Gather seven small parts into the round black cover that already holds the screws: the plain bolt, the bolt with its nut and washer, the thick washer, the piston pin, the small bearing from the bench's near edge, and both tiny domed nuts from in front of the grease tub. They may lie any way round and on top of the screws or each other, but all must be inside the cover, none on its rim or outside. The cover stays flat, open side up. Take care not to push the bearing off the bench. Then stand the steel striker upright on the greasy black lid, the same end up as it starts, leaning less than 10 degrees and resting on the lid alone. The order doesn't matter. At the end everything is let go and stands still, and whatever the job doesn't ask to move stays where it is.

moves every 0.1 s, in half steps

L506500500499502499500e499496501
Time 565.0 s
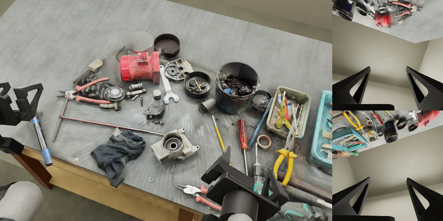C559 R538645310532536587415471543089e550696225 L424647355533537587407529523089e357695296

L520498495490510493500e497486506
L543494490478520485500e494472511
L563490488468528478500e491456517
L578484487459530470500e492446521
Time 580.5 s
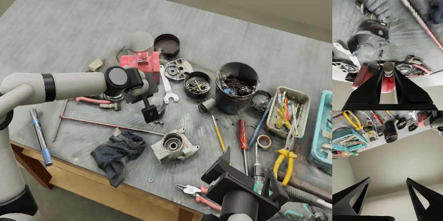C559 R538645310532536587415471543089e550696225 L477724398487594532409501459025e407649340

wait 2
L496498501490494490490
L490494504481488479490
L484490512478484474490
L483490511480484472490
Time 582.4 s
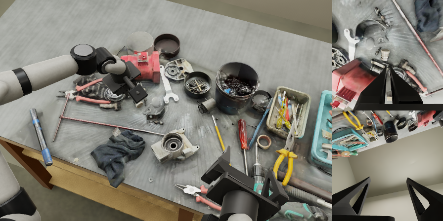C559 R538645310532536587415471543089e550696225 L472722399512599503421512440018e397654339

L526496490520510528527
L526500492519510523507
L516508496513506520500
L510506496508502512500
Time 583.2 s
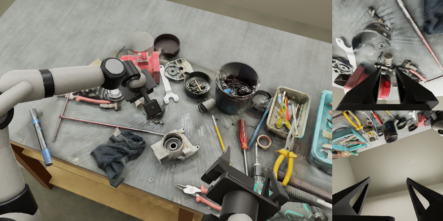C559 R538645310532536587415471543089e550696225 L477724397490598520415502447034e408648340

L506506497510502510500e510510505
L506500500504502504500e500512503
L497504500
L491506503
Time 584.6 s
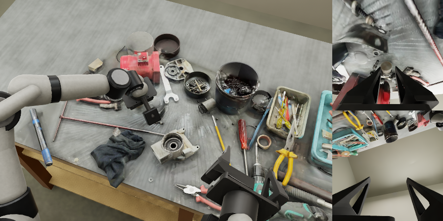C559 R538645310532536587415471543089e550696225 L475733397485597521414498449034e410652341

L504510504
L506506503501500499466e500512503
L506502503501500499466e500510503
L504502502501500499475
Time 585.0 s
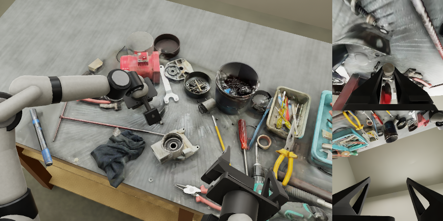C559 R538645310532536587415471543089e550696225 L476734398486597522414499449025e410654342

L501502501500498500476
L501502501500498500476
L503494497
L502486493
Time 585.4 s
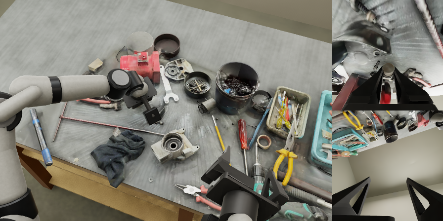C559 R538645310532536587415471543089e550696225 L476734398486596522415499448025e410653342

L506458492
L509436492
L508446500
L504474502
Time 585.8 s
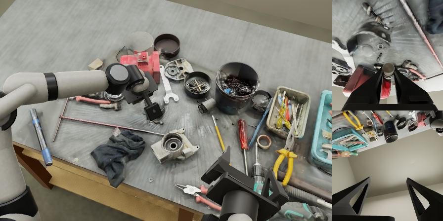C559 R538645310532536587415471543089e550696225 L477725397486596523415500448025e409650340

L500496497
hold
hold
hold
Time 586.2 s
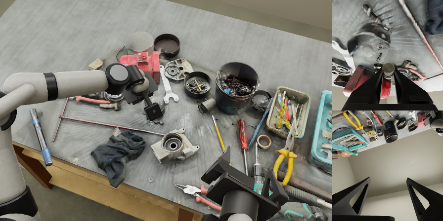C559 R538645310532536587415471543089e550696225 L477725397486596523415500448025e408651340

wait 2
L497496503491496487490
L491492505483490475490
L485490514479484468490
L485490514479484468490
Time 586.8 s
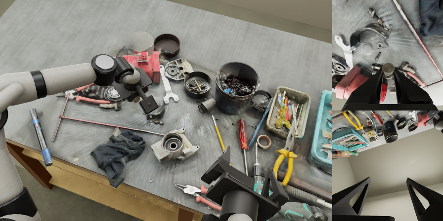C559 R538645310532536587415471543089e550696225 L474724397500600509419505442025e402654340

L487492512480486470490
L488494511480486470490e475508496
L488492511479484468490e477502496
L488486517481484468490
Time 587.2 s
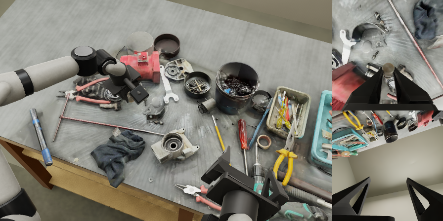C559 R538645310532536587415471543089e550696225 L471726396517598493426508434025e397657340

L492480518483484467490
L488490517481484468490
L485500511480486470490e485510498
L484500512480486470490e489500500
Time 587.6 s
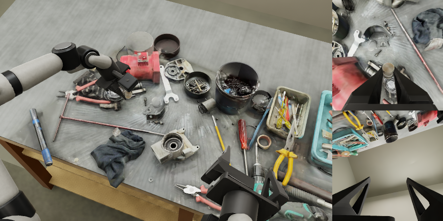C559 R538645310532536587415471543089e550696225 L468724398541589480436512424025e392661339

L487490518483484470490
L495478518483484467490
L487490515480484470490
L481504509478486471490e493514501
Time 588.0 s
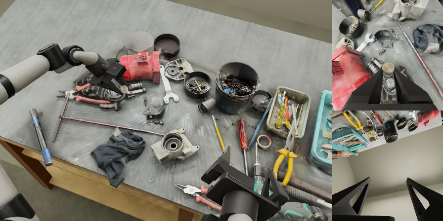C559 R538645310532536587415471543089e550696225 L467722400562574474448514416025e388666339

L483504511477486469490e497508503
L485496514480484472490
L494486511483488470490
L487496509480488470490
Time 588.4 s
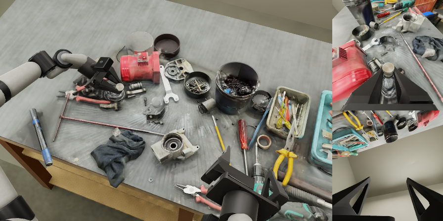C559 R538645310532536587415471543089e550696225 L464721402578554470459510409025e387669339

L486506508487490483490e503502503
L491508505489492485490e508492506
L500490508488492481490
L507486507491494481490
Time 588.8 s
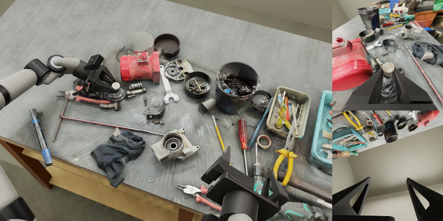C559 R538645310532536587415471543089e550696225 L462721403587540471466505406025e387671339

L493506507487492483490
L488510505484490480490e507510505
L490508507487490483490e508502506
L500502500495496491490
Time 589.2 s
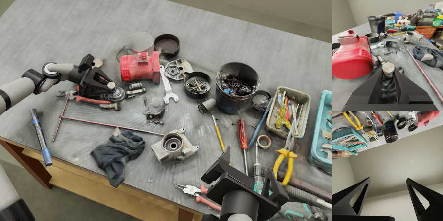C559 R538645310532536587415471543089e550696225 L459723404593526474474499404025e387674339

L511494498
L508494500
L507494502
L506494503
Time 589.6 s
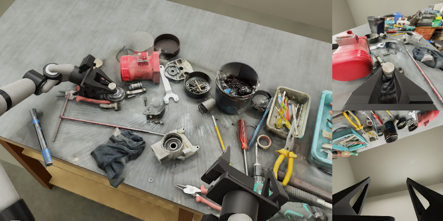C559 R538645310532536587415471543089e550696225 L459723404593526474473498404025e387674339

L506494503
L504496502
hold
hold
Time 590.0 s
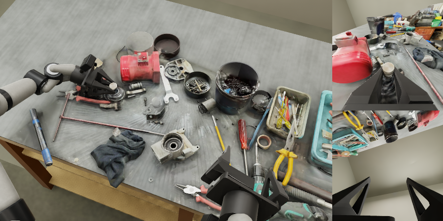C559 R538645310532536587415471543089e550696225 L460723404593526473473499404025e388674340

hold
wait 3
L500504503
L501510504500500503490
L500514500
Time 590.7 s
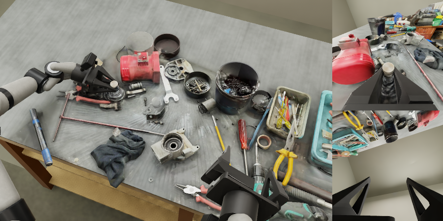C559 R538645310532536587415471543089e550696225 L461722405593526474473500404025e389674340

L497516497
L496516498
L496514498
L497510497
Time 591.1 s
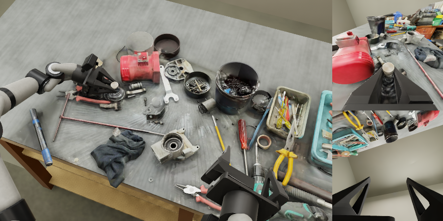C559 R538645310532536587415471543089e550696225 L461723405593526473473500404025e390674341

L497508497499500501518
L497508497499500501518
L497510497499500501516
L494510497
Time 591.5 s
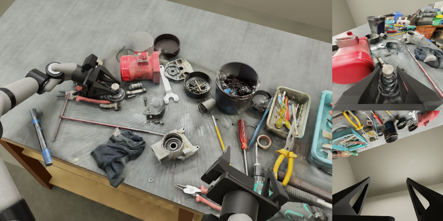C559 R538645310532536587415471543089e550696225 L461723405593526473472500404041e390674341

L496508498
L497506497
L500504497
hold
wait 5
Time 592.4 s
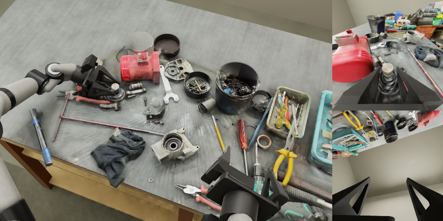C559 R538645310532536587415471543089e550696225 L460724405593527474473500404041e390674341

R500500500500500500460 L497486500504504513500
R500500500500500500460 L496470498510506526500
R500500500500500500460 L496450504516506535500
R500500500500500500463e494490481 L495438513519504532500
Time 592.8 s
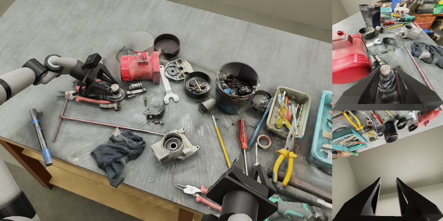C559 R537645310532536588414471543030e550695225 L459720403584545471467500406041e391663340

R500500500500500500478e492490477 L490442512519504532500
R503502503499500501494 L486454508516504532500
L481458509514504533500
L478458509517504533500
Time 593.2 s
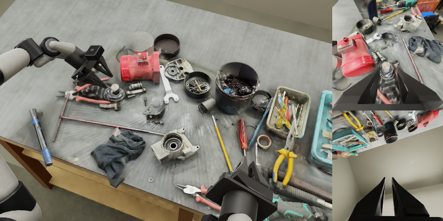C559 R538645310532537587414471543016e549694223 L455712405570566473463502407041e393649338

L474460508517504533500e499452482
L471466507517504533500e495462480
L468468510517504530500
L461472511516504532500
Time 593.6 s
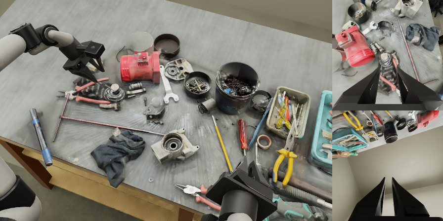C559 R537645310532537587414471543016e549694222 L448707406551583479458503409041e394640334

L461476511516504532500
L461480508514506533500e499474484
Re496496490 L460486507516504535500e494480484
Re496496490 L460486507516504532500
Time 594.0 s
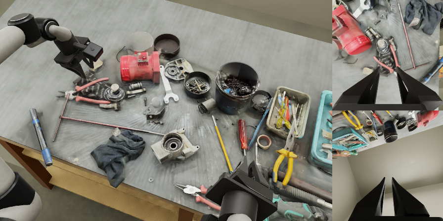C559 R537645310532536588414471543016e549694221 L439705407528595486454501411041e395635332

R501504501 L477488505511502517500
L480488508509502516500
L474496508511502520500e490496493
L473494509511502520500e485500492
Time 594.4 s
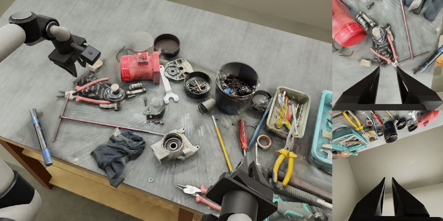C559 R538645310532536588414471543016e549694221 L434704408514599492451500413041e395632330

L490492504507502507500
L489494502505500509500
L487496504507500510500
L487492507508502512500e490502495
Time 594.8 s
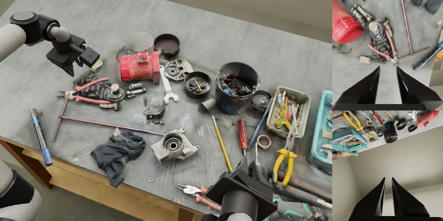C559 R538645310532537587414471543016e549694221 L431704408508599494450499413041e394632329

L487494507507502510500e486506497
L491494503507500507500
L486500499504500510500
L491496503504500507500
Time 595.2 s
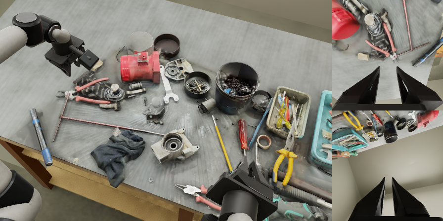C559 R538645310532537587414471543016e549694221 L429704409500600497449498414041e393632329

L497492506e490504498
L498494504e490506498
L501496501
hold
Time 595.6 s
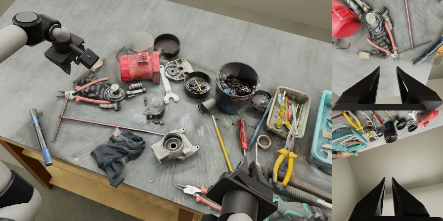C559 R538645310532537587414471543016e549694221 L428703410499600499449499414041e392632329

hold
Re500500500
R504496502501500501500e501500501
R510494505503500503500e503500506
R515490508504498504500e505500509
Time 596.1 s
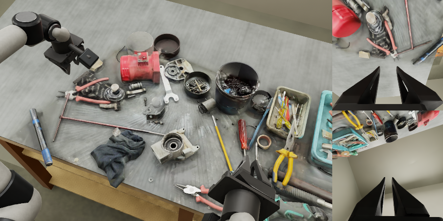C559 R539645311531536588415470543016e549693221 L428703410499600499449499414041e392633329

R519486509504498507500e507500510
R525480509505498509500e508500514
R528480512508496509500e509500516
R531478515510496510500e511502517
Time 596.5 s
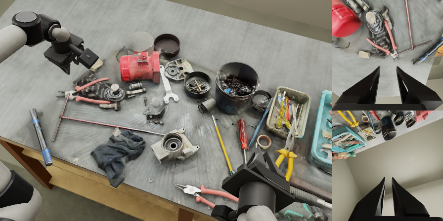C559 R544641314527535590416463540016e551693224 L428703410499600499449499414041e392633329

R536480518508496512500e511500520
R539478521508496512500e513498523
R539478524509494513500e513498526
R540478528509494513500e515496527
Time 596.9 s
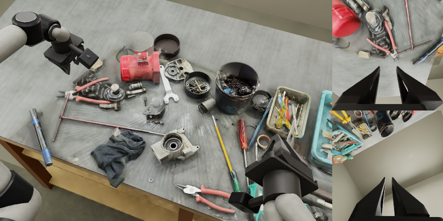C559 R553638319521533592419453535016e553693229 L428703410499600499449499414041e392633329

R541480533508494514500e514494530
R541482536507492513500e514492533
R540486540507492513500e516492535
R537488545507492513500e514492536
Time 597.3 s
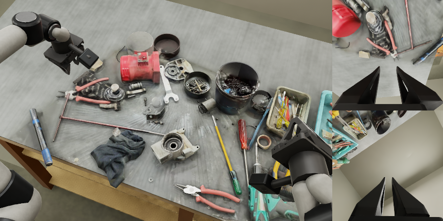C559 R562636327514531594424443530016e556691235 L428703410499600499449499414041e392633329

R532492552505490514500e514490539
R528496556504490513500e513486540
R520500560502490511500e513484540
R510506567501488510500e511482541
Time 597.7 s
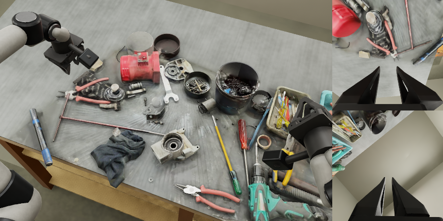C559 R568638340505532595428435525016e559689243 L428703410499600499449499414041e392633329

R503510571498486510500e511478544
R496514572495486507500e510476546
R487516575494486505500e507472546
R476522577493484504500e505470544
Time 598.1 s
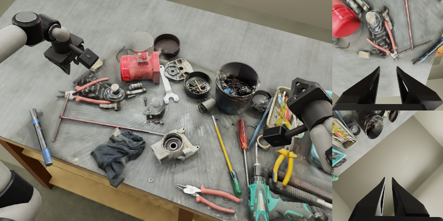C559 R569643354496536593430432523016e560685250 L428703410499600499449499414041e392633329

R467528577492484500500e503468544
R458532575490484498500e501468543
R448538570489482497500e498466542
R442542564486482494500e496464539
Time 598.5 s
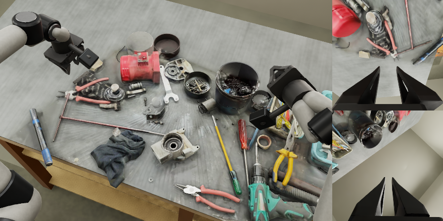C559 R561655371485546588428434522016e560678259 L428703410499600499449499414041e392633329

R440546559485482492500e494460538
R436550551483482488500e492458535
R437554544484482485500e490458534
R438558536482482484500e488460531
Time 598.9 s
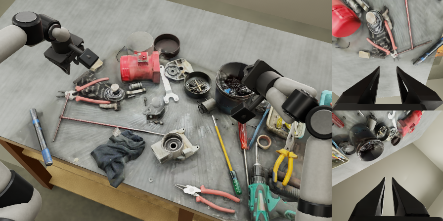C559 R550669381479559578421443522016e559670266 L428703410499600499449499414041e392633329

R442560526481484482500e486460529
R446562518482484481500e485458525
R452564510481484479500e484458521
R462564500481484477500e484458521
